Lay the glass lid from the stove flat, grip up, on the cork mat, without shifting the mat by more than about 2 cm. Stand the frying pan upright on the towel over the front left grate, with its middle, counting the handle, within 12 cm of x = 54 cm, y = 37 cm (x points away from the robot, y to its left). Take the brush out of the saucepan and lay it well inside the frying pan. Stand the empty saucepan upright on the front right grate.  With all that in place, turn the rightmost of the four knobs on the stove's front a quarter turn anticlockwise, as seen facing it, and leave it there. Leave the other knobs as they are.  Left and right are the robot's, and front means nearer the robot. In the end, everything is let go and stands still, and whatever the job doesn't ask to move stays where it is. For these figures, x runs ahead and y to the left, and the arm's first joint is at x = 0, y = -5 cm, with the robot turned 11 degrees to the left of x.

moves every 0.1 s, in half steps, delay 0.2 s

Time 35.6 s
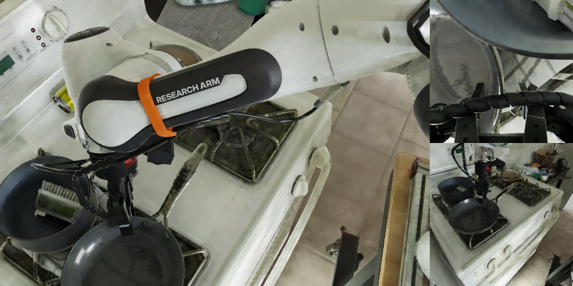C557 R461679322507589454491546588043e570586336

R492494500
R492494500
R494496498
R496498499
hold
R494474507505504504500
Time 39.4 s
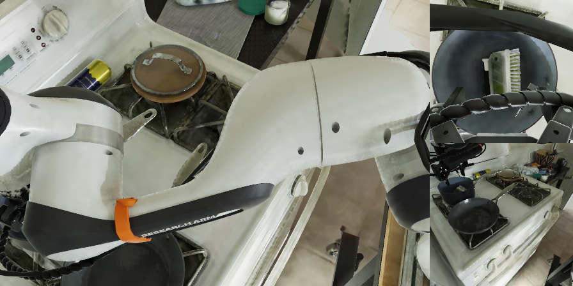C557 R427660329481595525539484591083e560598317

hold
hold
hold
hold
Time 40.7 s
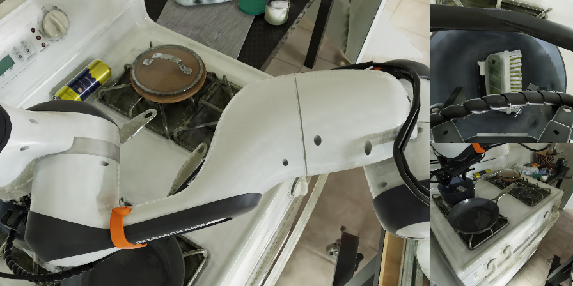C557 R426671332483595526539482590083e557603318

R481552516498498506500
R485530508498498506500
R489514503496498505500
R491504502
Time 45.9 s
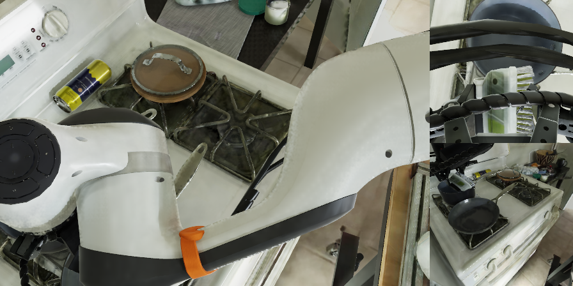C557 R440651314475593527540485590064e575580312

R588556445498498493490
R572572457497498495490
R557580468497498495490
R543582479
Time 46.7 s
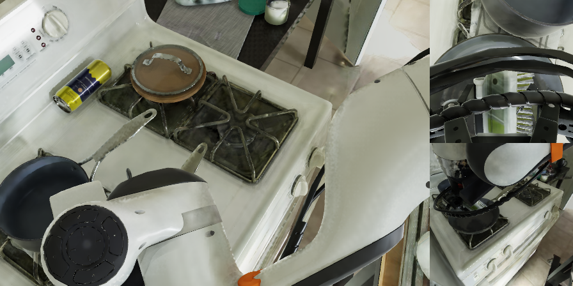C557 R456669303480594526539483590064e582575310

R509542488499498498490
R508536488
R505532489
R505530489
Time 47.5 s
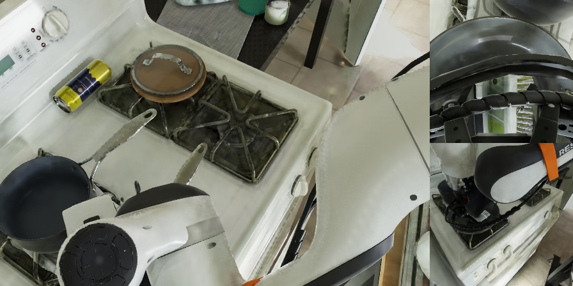C557 R457677302481595526539483591064e581576310

R505516491
R505512491
R505510491
R504508493
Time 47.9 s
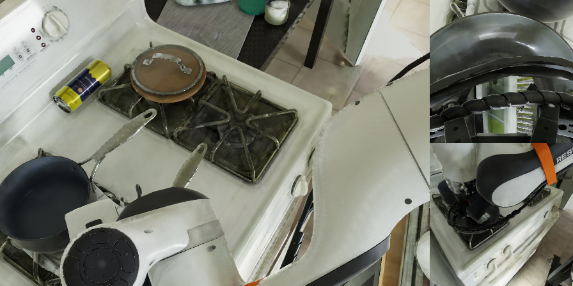C557 R457679302481595526539483591064e580577310

R503506497
hold
hold
hold
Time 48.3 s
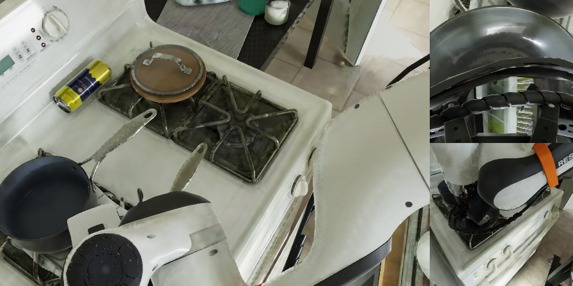C557 R458680301481595526538483591064e580577310

hold
R499498502500500500522
R499498502500500500522
R500498500500500500522
R500498500500500500514
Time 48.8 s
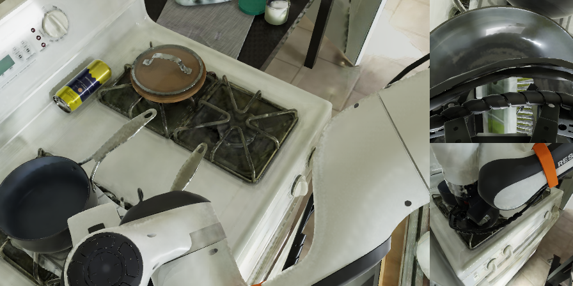C557 R458680301481595526539483591071e580577310

R500498500500500500505
hold
hold
hold
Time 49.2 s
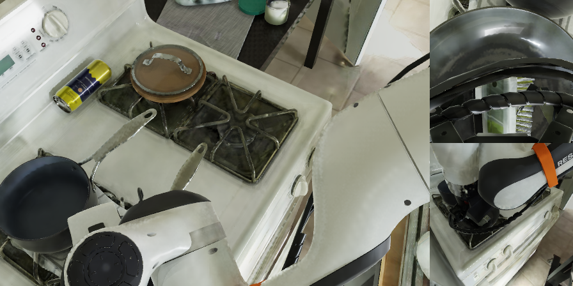C557 R458680301481595525539483591086e580576310

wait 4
R503474497496508499500
R506448493494516498500
R507424496490528499500
R512412495484540498500
R506418510483544495500
R497432526483544495500
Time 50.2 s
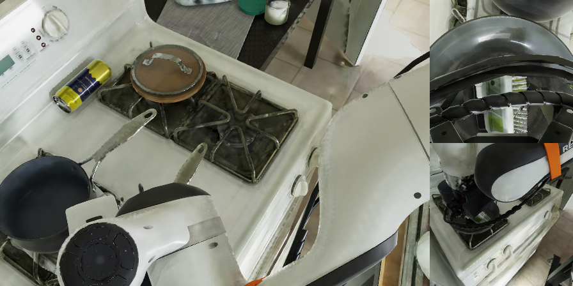C557 R457672301482595524548487587086e582575311

R488454538483546495460
R482472543481548495460
R477482548481550495460
R470488548481552495470
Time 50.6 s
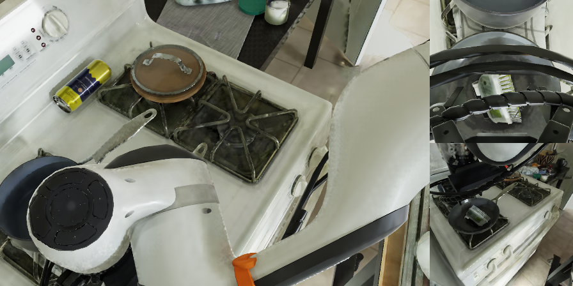C557 R457662305486597521564493577077e583574313

R462490554481552495479
R457492557479552494489
R455494558479552494500
R456494556479552494500
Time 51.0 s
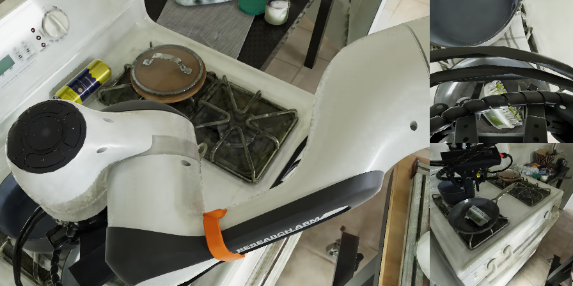C557 R454658316491599514583500556041e579577316

R457496550481550495500
R457496542481550495500
R461496535483544495500
R463498527485536496500
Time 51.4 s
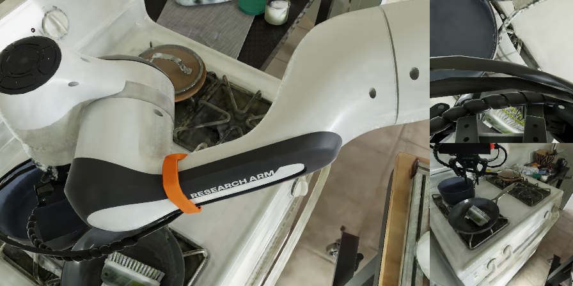C557 R450656326494600507594503535041e574580319

R468500518488526497500
R475510510490518497500
R479516501493510496500
R484522498495506496500
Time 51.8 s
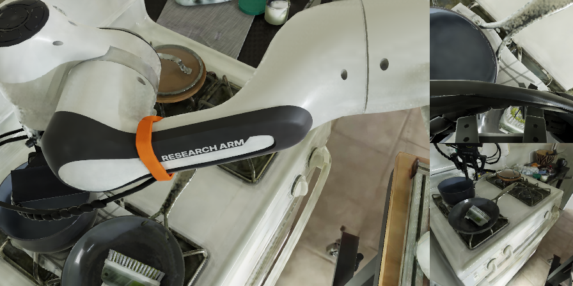C557 R446655333495600501599505517041e570585322

R485522496495504496500
R486522496495504496500
R486522498497504497500
R486518496
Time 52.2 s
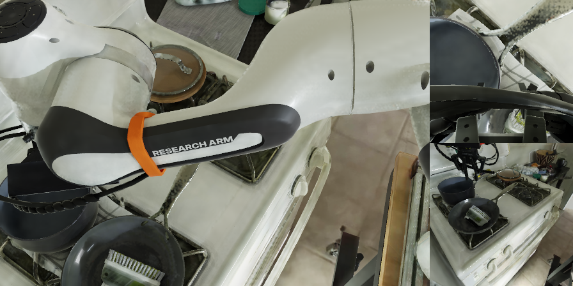C557 R445658334496600501599504514041e568587323

R487514494
R488510491
R490506491
R491506489
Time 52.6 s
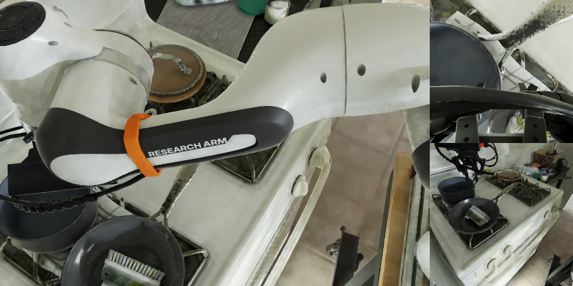C557 R444659335496600501599504513041e567588323

R491506489
R492506492
R496506493
R497502495
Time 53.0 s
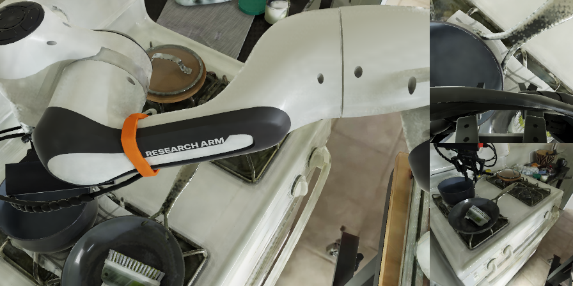C557 R443660334496600499599504512041e566589323

R501500496
R503498497
R502496499
R504498501
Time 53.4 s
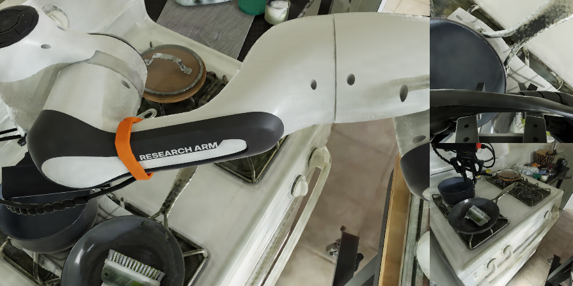C557 R443660333497600499599503512041e565590323

R503498503
R503500503
hold
hold
hold
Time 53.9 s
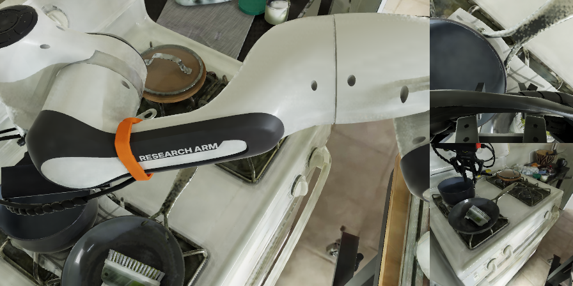C557 R443660334497600500599503512041e565590323

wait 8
R502518499
R502536499
R498546499
R494550498
R490546497
R489542495
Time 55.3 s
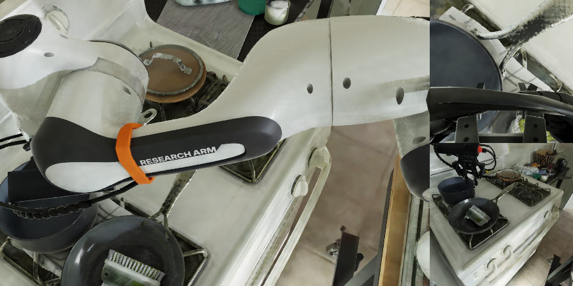C557 R444665334499600499599501512041e565590323

R487528494
R487518494
R485510494498498506460
R485506494498498506460
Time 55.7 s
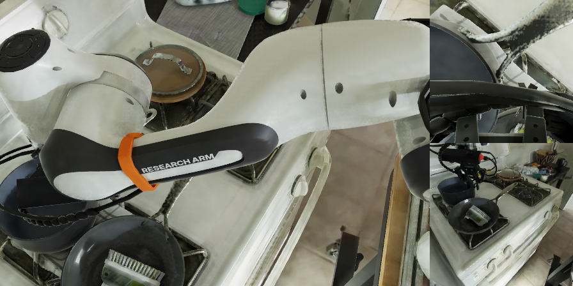C557 R445670334499600499599501512041e565590323

R485504496499500504462
R486504496501500504472
R488504497501500504482
R490504497499500502491
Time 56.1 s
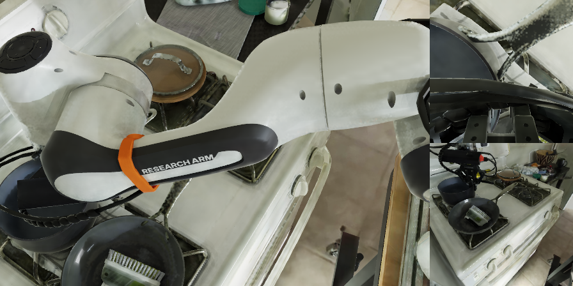C557 R444670334498600499599502513009e565590323

R494504498
R494504498
R494504498
R494504498
R494504498
R494504498
R494504498
R491488502
R489472503
R486448506
R485424510
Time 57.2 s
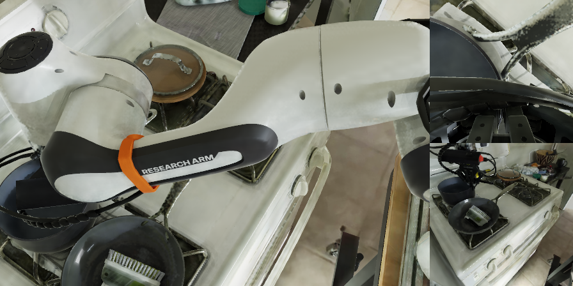C557 R443670334497600499599503513004e565591323

R487426511
R491432510
R494446509
R498458506
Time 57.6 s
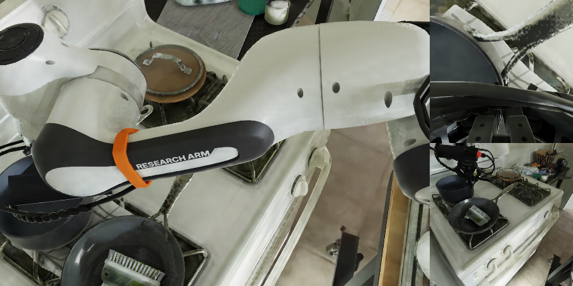C557 R442666334497600498599503513004e564592323

R499464504
R499464504
R499466504
R499474504
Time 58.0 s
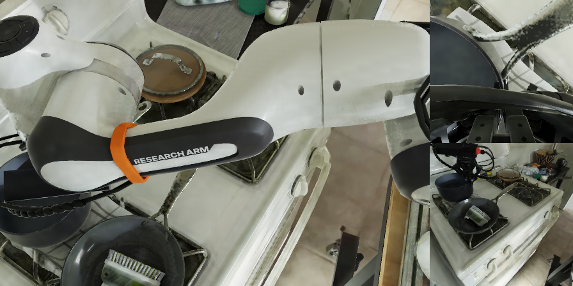C557 R441664334497600498599503513004e563593324

R499486504
R501496502
R502504501
R502506501
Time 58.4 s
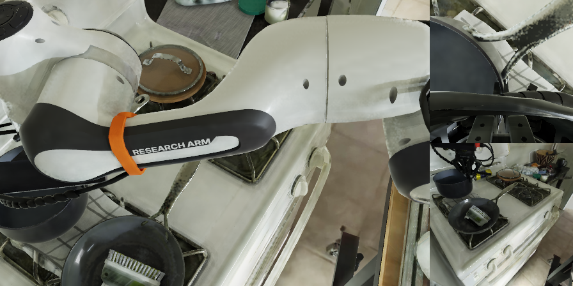C557 R441660335497600498599503513004e563593324

R502504501
hold
hold
hold
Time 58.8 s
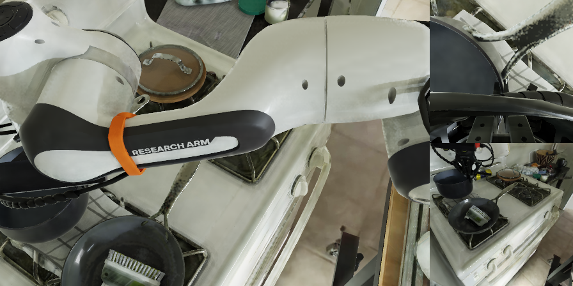C557 R441660335497600498599503513004e563593324

hold
R518486519
R534474536
R551476557502498501496
R567480572500494500496
R575490581499492502496
R564496561499492502496
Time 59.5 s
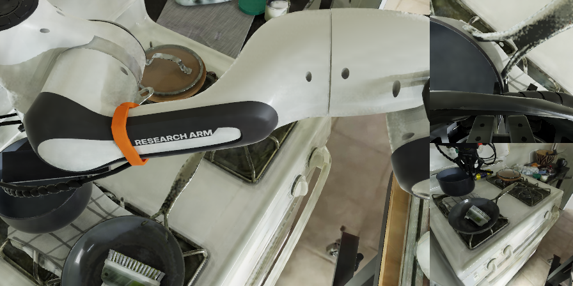C557 R444658341498600499599503512004e565590325

R567502558499490502496
R570504556499490502496
R572504563501488502496
R561502550501490502496
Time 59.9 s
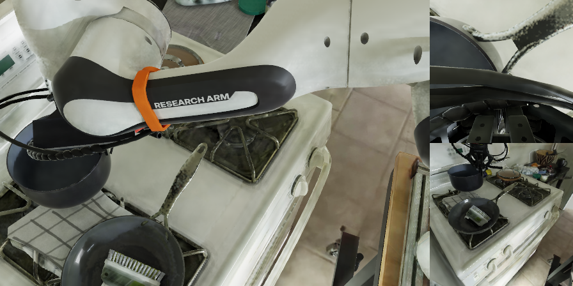C557 R451658352497600498599503514004e571584328

R564500555501490502496
R567500558501490502496
R571502567501490502496
R560500554501490502496
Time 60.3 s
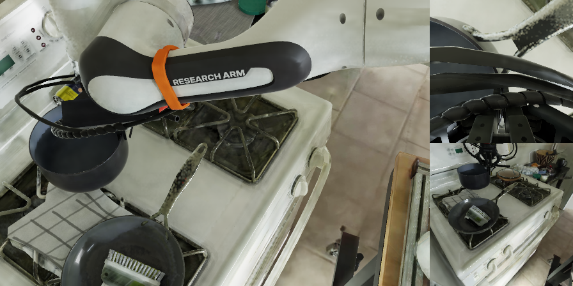C557 R458659361498600498599503516004e576580330

R564500555501490502496
R566500555501490502496
R572500561501488502496
R562500548503490503496
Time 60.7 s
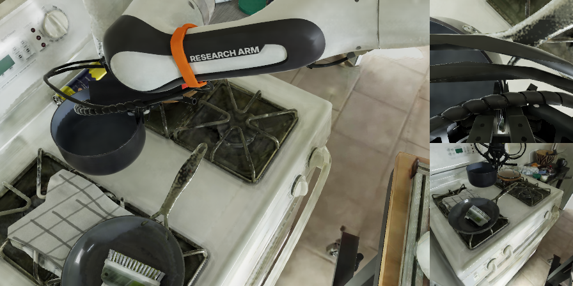C557 R466659370498600498598503518004e580576333

R566500547503490503496
R572500547503488503496
R579500551501488502496
R567500541501488502496
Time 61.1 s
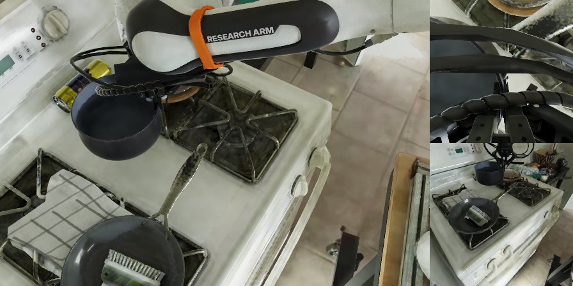C557 R473660379498600498598503520004e585573334

R574500541501490502496
R579500538503488503496
R589500539503488503496
R575500529503490503496
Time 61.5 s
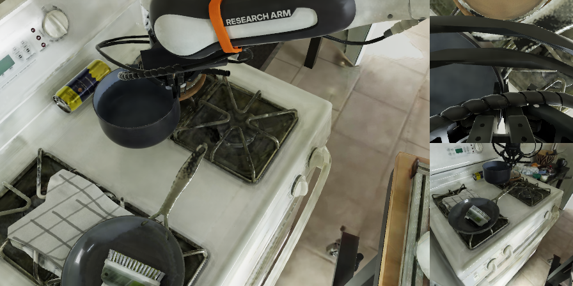C557 R482660387498600497597502523004e589571336

R583498523501490502496
R589498516501490504496
R599500517503488505496
R582498510503490505496
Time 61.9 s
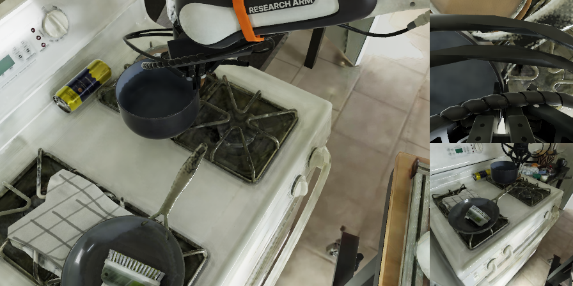C557 R492661393499600497597502524004e596568336

R589498502503490503496
R593498494503488503496
R604500491503488503496
R586500490503488505496
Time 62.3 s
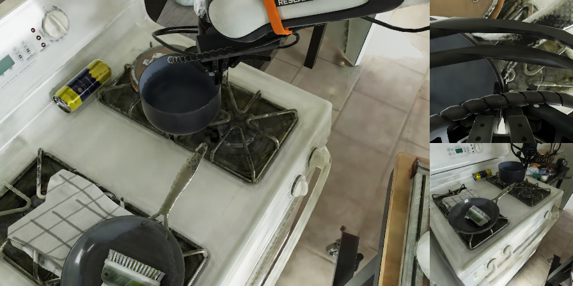C557 R503661396499600497596502526004e603564336

R590500489503488505496
R592502488503488505496
R594504489503488505496
R584504488503488505496
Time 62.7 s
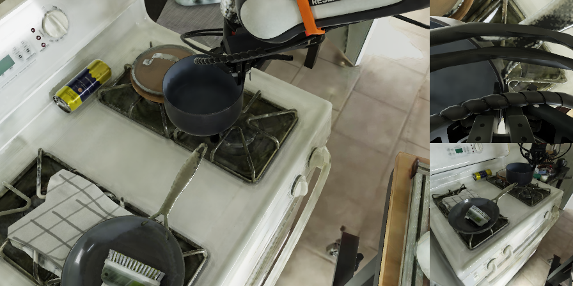C557 R515662396499600497596502529004e612562334

R570512488503488505496
R553518488503490505496
R542522489503490505496
R536522491503492505496
